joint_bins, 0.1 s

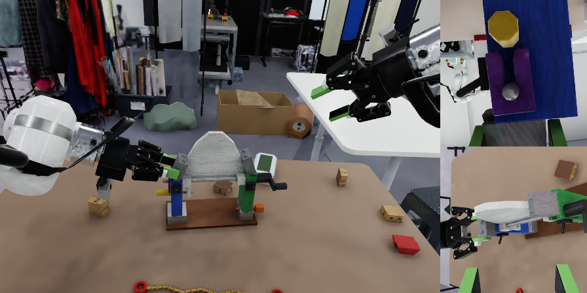R joints 26 -40 -11 -142 38 139 5, 457 -208 378, 44 64 -63, 3 -71 -70, 60. L joints -11 1 -1 -134 -89 119 -47, 509 99 178, 14 -93 -33, 99 15 0, 48. Camera -115 16 593, 87 -3 -49, -1 -100 6

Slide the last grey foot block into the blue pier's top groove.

128 128 128 128 128 128 128 176 128 129 128 129 128 128 128 139
